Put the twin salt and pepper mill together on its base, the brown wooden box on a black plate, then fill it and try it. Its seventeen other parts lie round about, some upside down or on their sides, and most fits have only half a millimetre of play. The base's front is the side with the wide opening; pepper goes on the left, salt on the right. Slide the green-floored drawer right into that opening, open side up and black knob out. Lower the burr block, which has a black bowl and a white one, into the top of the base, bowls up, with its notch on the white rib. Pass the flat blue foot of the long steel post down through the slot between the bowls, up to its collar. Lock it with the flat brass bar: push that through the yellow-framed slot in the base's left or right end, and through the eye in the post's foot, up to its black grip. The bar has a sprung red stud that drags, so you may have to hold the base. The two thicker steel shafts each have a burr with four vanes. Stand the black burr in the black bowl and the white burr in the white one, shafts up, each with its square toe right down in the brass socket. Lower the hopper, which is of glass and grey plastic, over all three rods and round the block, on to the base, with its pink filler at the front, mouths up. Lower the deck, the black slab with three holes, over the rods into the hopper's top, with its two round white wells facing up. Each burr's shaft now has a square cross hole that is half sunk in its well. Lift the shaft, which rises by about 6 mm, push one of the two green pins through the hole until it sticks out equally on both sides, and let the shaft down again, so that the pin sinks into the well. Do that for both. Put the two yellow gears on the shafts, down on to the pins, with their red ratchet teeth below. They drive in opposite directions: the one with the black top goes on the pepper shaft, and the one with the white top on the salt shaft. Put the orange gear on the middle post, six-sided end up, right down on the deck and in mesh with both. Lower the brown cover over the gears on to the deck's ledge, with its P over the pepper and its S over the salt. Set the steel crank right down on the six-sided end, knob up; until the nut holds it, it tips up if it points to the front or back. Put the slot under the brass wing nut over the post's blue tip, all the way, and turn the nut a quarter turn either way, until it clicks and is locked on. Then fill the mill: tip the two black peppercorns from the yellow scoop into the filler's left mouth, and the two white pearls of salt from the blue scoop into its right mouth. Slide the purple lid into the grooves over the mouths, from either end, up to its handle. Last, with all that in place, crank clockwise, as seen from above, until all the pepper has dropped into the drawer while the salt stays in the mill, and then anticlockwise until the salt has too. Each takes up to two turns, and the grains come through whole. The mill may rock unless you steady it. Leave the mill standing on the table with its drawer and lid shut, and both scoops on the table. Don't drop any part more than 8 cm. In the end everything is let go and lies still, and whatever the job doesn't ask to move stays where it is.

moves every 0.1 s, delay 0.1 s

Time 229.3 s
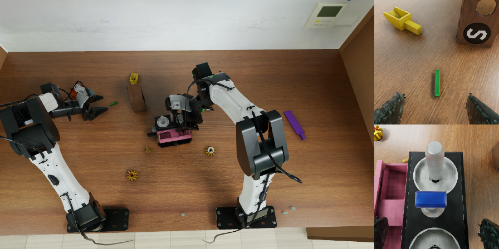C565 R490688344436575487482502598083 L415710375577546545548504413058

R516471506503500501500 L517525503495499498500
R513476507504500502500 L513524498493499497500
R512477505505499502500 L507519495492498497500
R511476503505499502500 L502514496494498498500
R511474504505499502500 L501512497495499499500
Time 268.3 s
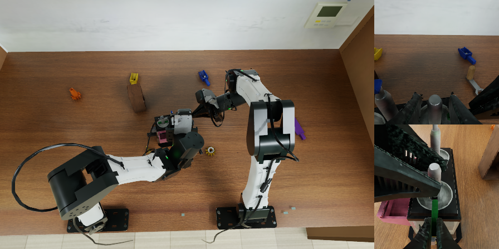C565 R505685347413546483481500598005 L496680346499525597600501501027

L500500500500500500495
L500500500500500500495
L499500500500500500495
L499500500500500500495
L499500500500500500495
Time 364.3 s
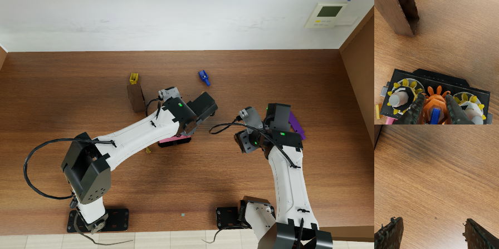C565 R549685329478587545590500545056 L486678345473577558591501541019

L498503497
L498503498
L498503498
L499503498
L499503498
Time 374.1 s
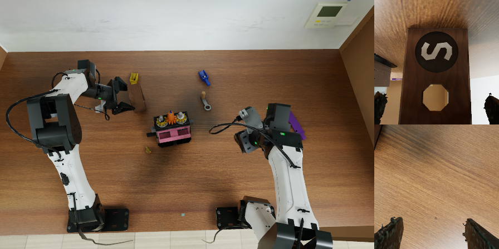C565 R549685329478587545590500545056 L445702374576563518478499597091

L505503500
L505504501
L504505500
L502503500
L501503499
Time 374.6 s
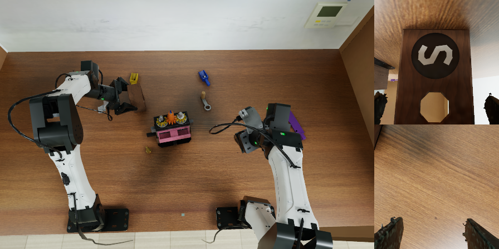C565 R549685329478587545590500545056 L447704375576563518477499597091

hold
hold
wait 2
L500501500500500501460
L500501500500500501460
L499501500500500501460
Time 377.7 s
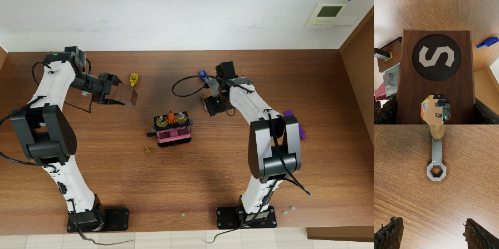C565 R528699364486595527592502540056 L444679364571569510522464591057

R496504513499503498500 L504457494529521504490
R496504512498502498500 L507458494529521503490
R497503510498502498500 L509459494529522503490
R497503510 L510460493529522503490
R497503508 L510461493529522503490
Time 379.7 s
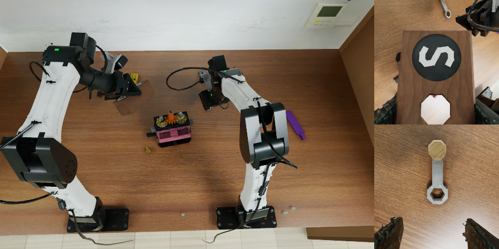C565 R525703371488596524593502538056 L458658352565576511575439475057

R499507506 L515478487524522502490
R500507506 L515479489524522502490
R500507505 L515479488525522502490
R500508505 L516479489525522502490
R500508504 L517481488524522502490
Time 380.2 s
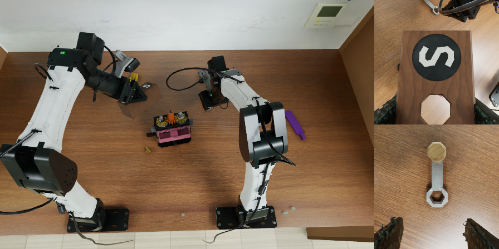C565 R524704372488596524593502538056 L464656348563577512568453444057

R500509503 L518482489524522502490
R500509503 L519485489524522502490
R500509502 L520487489523522501490
R500509502 L522489489523522501490
R500509501 L524492490523522501490
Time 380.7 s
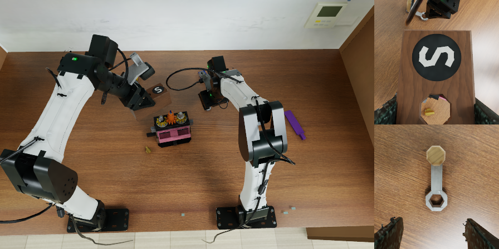C565 R524705373488596525593502538056 L472655346562577514552472419057

R500510501499501498500 L526494490522521502490
R500510501499501498500 L527496490522521502490
R501510500498501498500 L528499492521520501490
R501510500498501498500 L528502493520519501490
R501509500498501498500 L518499493515513500490
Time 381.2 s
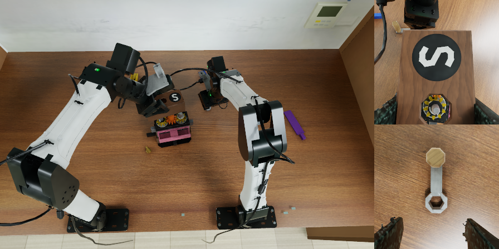C565 R524705373488596525593502538056 L484660345562577516530495405057

R500509500 L509495494510509499490
R500508501 L502495496507505498490
R500506501 L501496497506504497490
R500503502 L501502496505503497490
R500503502 L501502496505503496490
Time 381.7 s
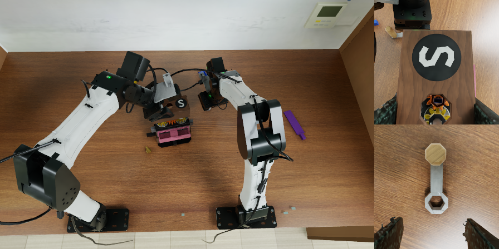C565 R524707373489597524593502537056 L487667344561578516523502403057

R500502502 L501500496505503496490
R500500502 L502493496505503496490
R500498503 L502490496505503496490
R500498503 L502489497505503496490
R500498502 L502490497505503496490
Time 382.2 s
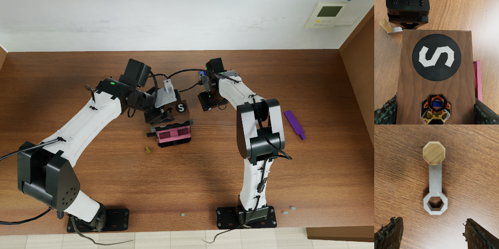C565 R524708373490597523593501537056 L487673344560578515523502403057

L502490497505503496490
L502491497505503496490
L502492497505503496490
L502489498505503496490
L502486498505503496490
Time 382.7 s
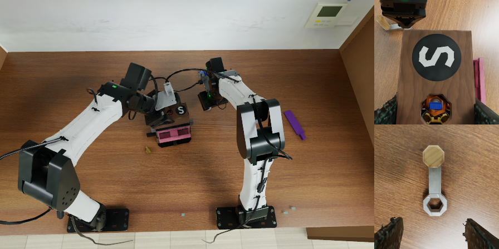C565 R524708373490597524593501537056 L487677344560578516522502403057

L502484498505503496490
L502485498505502496490
L502485498505502496490
L502485497504502496490
L503485498504502496490
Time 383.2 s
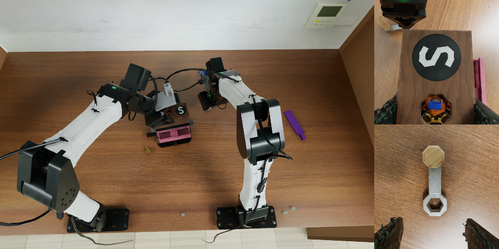C565 R524708373490597524593501537056 L487676344561578517522504403057

L503489499503502497490
L502494499501502498490
L502497499
L501498499
hold
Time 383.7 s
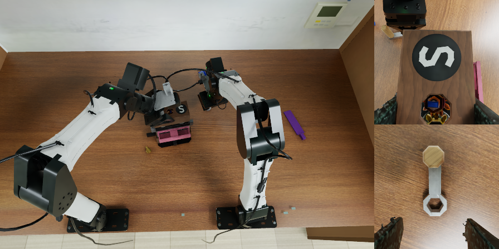C565 R524708373490597524593501537056 L487673343563576518520506402057

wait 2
L500502501
L499504502498499500490
L499507502
L499510503497499501490
L499510503497499501490
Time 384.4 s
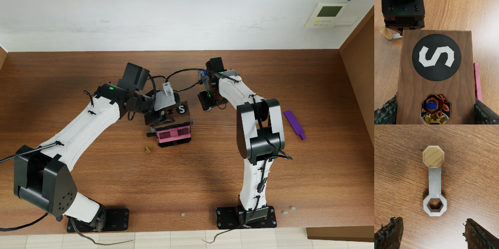C565 R524708373490597524593501537056 L488673343564575517520506402057

L499510503497499501490
L499510503497499501490
L500509503497499501490
L500509503497499501490
L500507502
L500502502
L500500501
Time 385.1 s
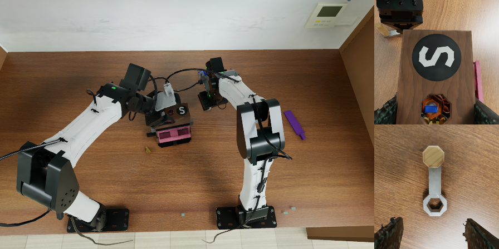C565 R524708373490597524593501537056 L488676343563576515520503402057

hold
L499500502
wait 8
L501501501
L501504501499500500490
L501506501
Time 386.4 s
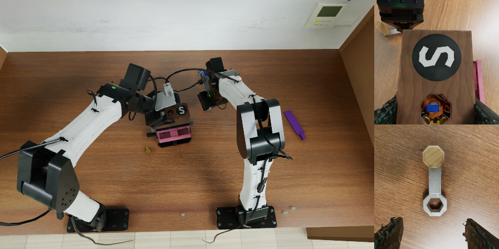C565 R524708373490597524593501537056 L488676343563576515520503402057

L501508501498500501490
L500507501
L500508501498500501490
L500507501
L501508501498500501490
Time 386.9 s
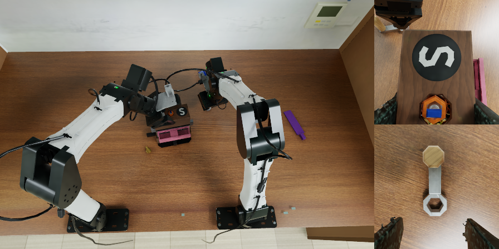C565 R524708373490597524593501537056 L488679344562577513520500402057

L501506500
L501504500
L500503499
L500502500
L501502499
L500502499
L500503499
L500502499
L500502499
L500502499
L500502499
L500502499
L500502499
L500501500
L500500500
L500500500500500500538
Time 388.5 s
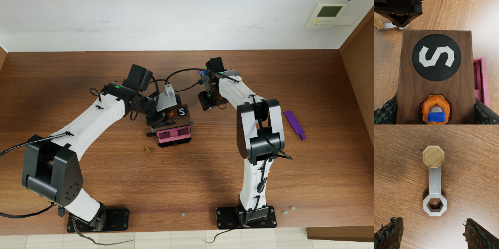C565 R524708373490597524593501537056 L488680344562578512521499402057

L500500500500500500538
L500499500500500500530
L500497500
L499496500
L500496500
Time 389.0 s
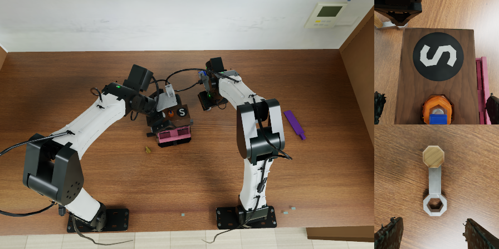C565 R524708373490597524593501537056 L488681344561578512521498402093

L500496500
L500497500
L500497500
L500497500
L500497500
L500497500
L500497500
L500497500
L500497500
L500497500
L500497500
L500497500
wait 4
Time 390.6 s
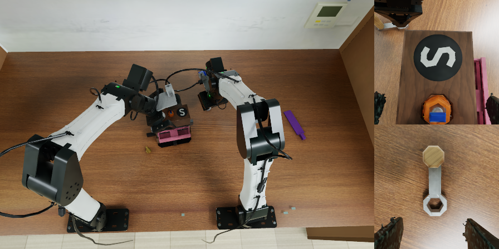C565 R524708373490597524593501537056 L488680344562578512521499402093

R499511502500499499500 L497494499
R498520504 L493487498
R498519503 L494488500
R499516500 L493485502
R499512499 L492486501
R499513499 L491486501
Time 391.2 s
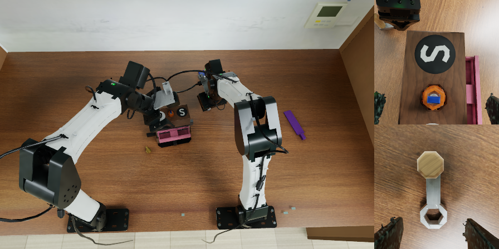C565 R524712375490597524593501537056 L486676343561578511522497402093

R499514497 L492486502503501499500
R499513495 L494489501502502499500
R499512495 L495492500
R499512495 L495493501
R500513494 L495493501
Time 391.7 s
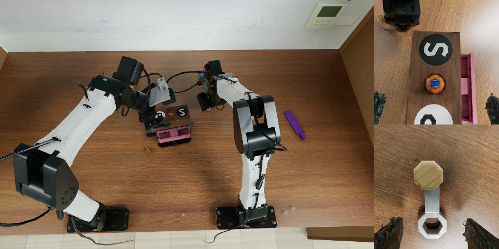C565 R524714377490596525593500537056 L483671342562578512521498402093

R500514493 L495492501
R500512493 L496494501
R500511493 L498497501
R500510493 L498499501
R500509493
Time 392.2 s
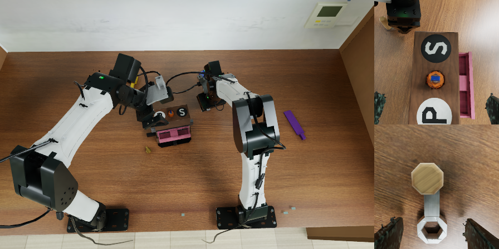C565 R523715377490596525593500537056 L482668342562578512521498402093

R500509493
R500509493 L499500502
R500507494
R500504497
R501502499
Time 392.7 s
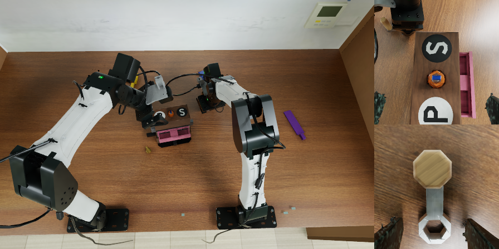C565 R523717375490597524593500537056 L482668343562578512520499402093

hold
hold
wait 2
R500500500500499500460
R500500500500499500460
R500500500500499500464
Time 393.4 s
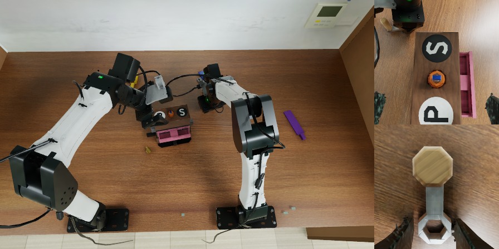C565 R523717375491597523593500537032 L482668343562577512520499402093

R500500500500500501473
R500500500500500501473
R500500500500500501473
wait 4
R502487499 L486500494500497501487
R505474498 L472499489500495501487
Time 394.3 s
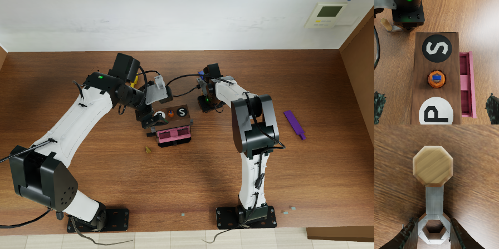C565 R523718375491597524593500538028 L481668343562577512520499402090

R506463498 L463498482500494501493
R517456499503498501490 L461501477500493502481
R526452502507498502490 L464506476500493502481
R534449502509497502490 L464511475499493502491
R524460499506497502490 L475511481499495502500
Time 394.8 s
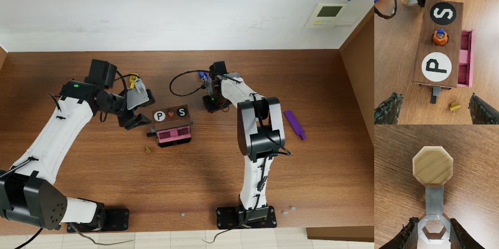C565 R530711371492598520592500539028 L467666338560578520532500405063

R522466493504495502490 L480513483499496502494
R523468489503494502490 L483517483498495503494
R530462486504494502490 L480519482498494503500
R523464493505495502490 L485515487499495503500
R520463491505493502490 L485515489500495503500
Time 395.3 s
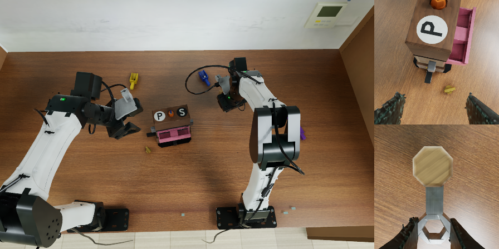C565 R542702367491598520591500542028 L459670332557579522539498408058

R520463487504492502490 L484517489500494503500
R525457485505491502490 L481520487499493503500
R518462491507493501490 L487516489499495503500
R510459490507490501490 L489517490499495503500
R505456484506487502490 L489519490500494503500
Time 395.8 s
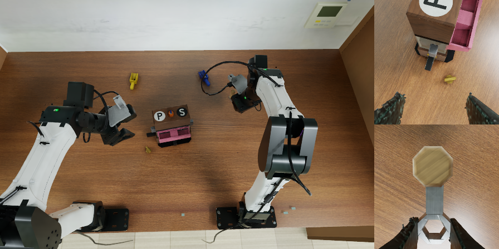C565 R551694362489597519587501549028 L454674329554580526545499411058

R507450482506485502490 L486522488499493503500
R498445486509483502490 L487521488498492503500
R487444489510481502490 L488521489498492502500
R480445489510481502490 L489520489498492502500
R475447489510481502490 L492521490497493502500
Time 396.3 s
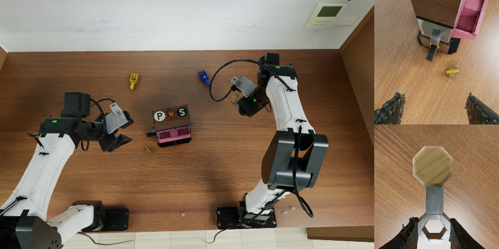C565 R551682351484598514577504564028 L450679326551580531550501414058

R470449488510481502490 L496521492497494502500
R469450487510481502490 L498522492497495502500
R465454489509483502490 L499521491497495502500
R461457491509484502490 L499520492498495502500
R459461491508485503490 L499518492498495502500
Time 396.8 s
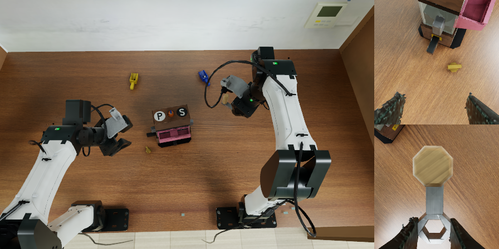C565 R541670345480597513560502580028 L448684325549580533555501417058

R457467492507488503490 L500518491497496502500
R455470495507490503490 L501517492497496502500
R453473495506491503490 L501517492498497502500
R469477497505496503490 L500514492498497502500
R470483499504499503490 L500513492498498502500
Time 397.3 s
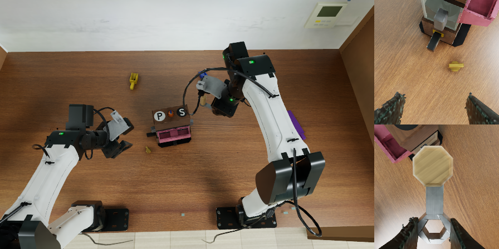C565 R523663342477596512542499591028 L449687325547581535558501419058

R466487501503499502490 L501513493498498502500
R457488503503498502490 L501514493498498502500
R469489506503500502490 L500513492498498502500
R470491507504502502490 L500512492498498502500
R466491508504501502490 L500512493498498502500
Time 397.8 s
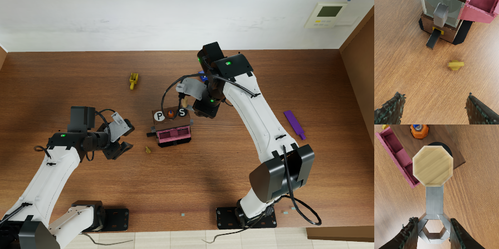C565 R509663341475596510536500593028 L449689324547581535560501420058

R457492508504500502490 L501512493
R469491507503501501490 L500512493
R472492507503502501490 L500511493
R473491508504503502490 L500510493
R471492507504502502490 L500510493
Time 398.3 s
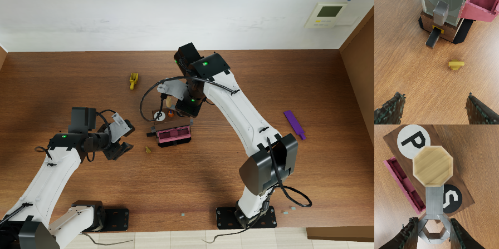C565 R496665342474596510533499595028 L449689324546581535560500420058

R474492507503502502490 L500511493
R479490507503502502490 L500508495
R485489507504502502490 L500504498
R491491506504503502490
R494494505504503502490
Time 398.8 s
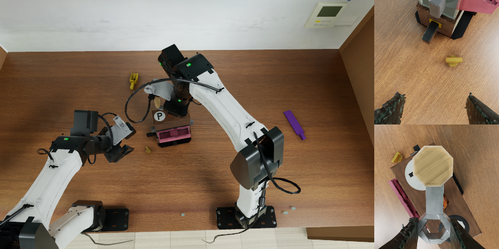C565 R488667343474596510531499595028 L449692323545583534561500421058

R496496504503503502490
R498500501 L500501499
R499503499
R499503499
hold
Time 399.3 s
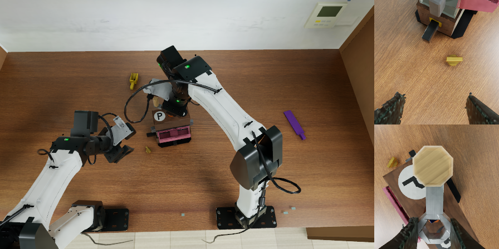C565 R486669344473596512532497595028 L449692322544583534561500421058

R499495498
R499493499
R499492499
R499492499
R499492499
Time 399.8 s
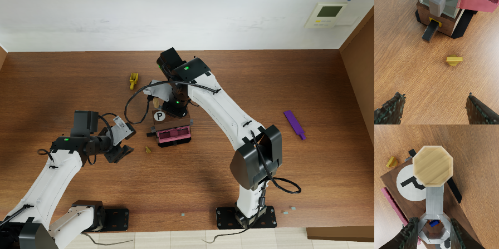C565 R486671344473596511532498595028 L449692322544583534561500421058

R499492499
R500492500
R500492500
R500492500
R500493500
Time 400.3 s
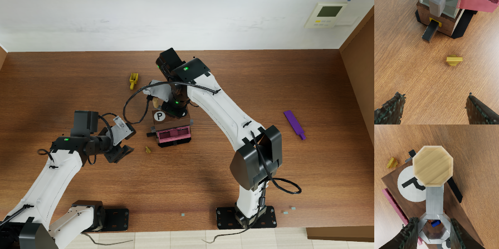C565 R486670344474596512534498594028 L449692322544583534561500421058

R500496500
R500498501
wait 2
R499502501500499499490
R499504501499499499490
R499507502
R499509502498499498490
R499512502497499498490
R499515502496500498490
R498517503496500497490
R498519503495500497490
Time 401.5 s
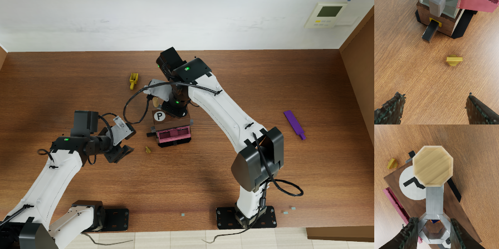C565 R486669344473595513534497594028 L449692322544583534561500421058

R498521503495499497490
R498520503495499497490
R498516502496499497490
R499514502497500498490
R499512502497500498490
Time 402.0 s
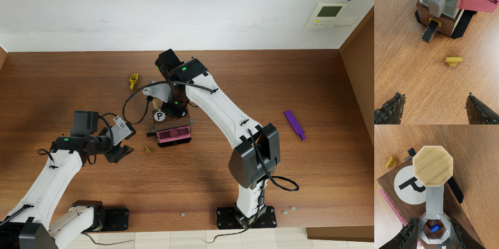C565 R486672344475596510534499594028 L449692322545583534561500421058

R499511502497499498490
R499511502497499498490
R499511502497499498490
R499509501
R500504500
hold
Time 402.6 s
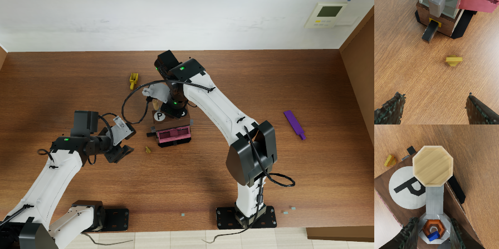C565 R486675345477597508534500594028 L449692322545583534561500421058

hold
hold
hold
hold
hold
R500501500500500500533
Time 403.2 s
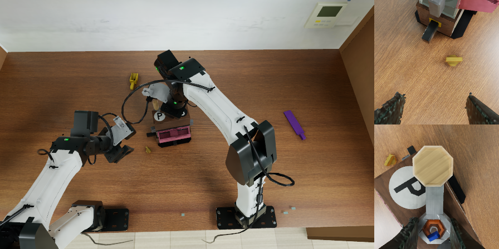C565 R486675345477597508533500594028 L449692322545583534561500421058

R500501500500500500532
R500501500500500500525
hold
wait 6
R502495500 L513508499
R503489500 L526516498
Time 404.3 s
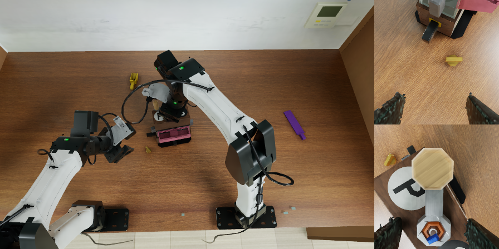C565 R486675345477597508533501594058 L449692323545582535560501420058

R504485501500501501500 L531522494
R505471501 L518518494496494501500
R507462499 L506514497495493501500
R506465501 L499509500496493501500
R510469510503504504500 L500507501497495502500
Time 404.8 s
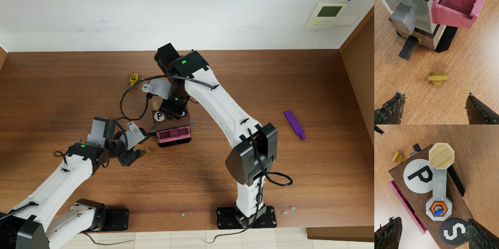C565 R487666343477597508533501594058 L459697322547581535558502419058

R516472516503508505500 L501507500497496502500
R514478515503507505500 L501507500498497502500
R516489520504510507494 L500507501498497502500
R519498525505513510494 L500508500498497502500
R519500518503512509500 L500507500498497501500
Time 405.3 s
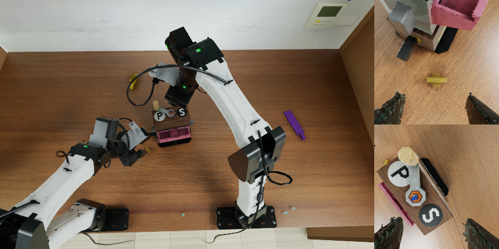C565 R492658351472594517541495591055 L460698322547581536559501419058

R522502514503513509500 L500508500497497501500
R520503517506513511500 L500509501498497502500
R519504514505512510500 L500508501498497502500
R522509514503512510494 L500508501498497502500
R521513516504513511494 L500508502498497502500
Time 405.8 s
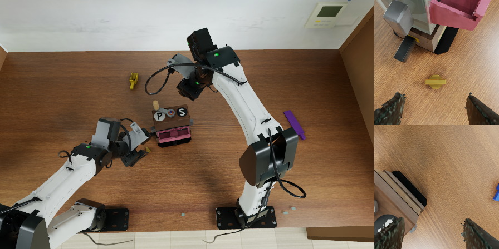C565 R500663363466589531555492583052 L460700322546581536559501420058

R520512515504512511500 L500509501498497502500
R521514514503512511500 L499509500497497502500
R521514517505512512500 L499508500498498501500
R521514515504512511500 L499507501498498501500
R521517515504512511500 L499507501498498501500
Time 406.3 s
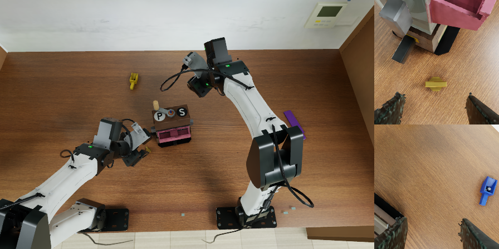C565 R508671374461580546568491573048 L461701322546581536560501420058

R521517517505512512500 L500507501498498501500
R521518516504512511500 L500506500498498501500
R521522515503512511500 L500506500498498501500
R520528517503511511500 L500506500498498501500
R521536518502511511500 L500506500498498501500
